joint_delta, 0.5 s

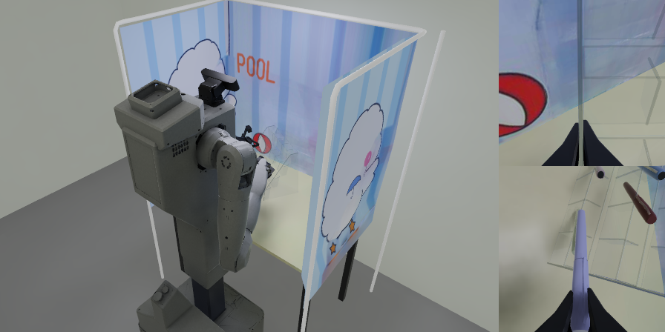R joints 15 -6 21 132 76 -27 77, 401 -27 175, 51 35 -78, 86 -17 49, 11. L joints 2 20 -4 -98 12 27 27, 649 221 159, 81 -47 -34, -50 -87 1, 4. Camera -836 -994 1319, 63 54 -56, 65 -76 0

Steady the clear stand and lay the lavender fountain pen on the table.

R573547373420250596435489 L500500500500500500500496
